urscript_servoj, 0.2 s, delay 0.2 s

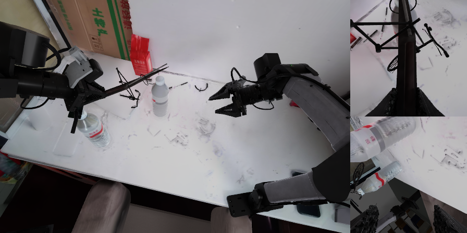R joints -3 90 75 -64 -52 40, 313 -279 201, 16 78 -60, -54 -44 -72, 54. L joints -36 101 104 -50 23 26, 342 76 277, 28 -67 -68, -94 -35 -4, 20. Camera 23 -58 678, 47 -14 -87, -15 -99 7
servoj([-0.0492, 1.5730, 1.3175, -1.1169, -0.9082, 0.6978]) # right
rq_move(107) # right
servoj([-0.6211, 1.7575, 1.8122, -0.8810, 0.3960, 0.4492]) # left
rq_move(202) # left

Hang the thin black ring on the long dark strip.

rq_move(108) # right
servoj([-0.5802, 1.8104, 1.8717, -0.9506, 0.4634, 0.5035]) # left
rq_move(255) # left
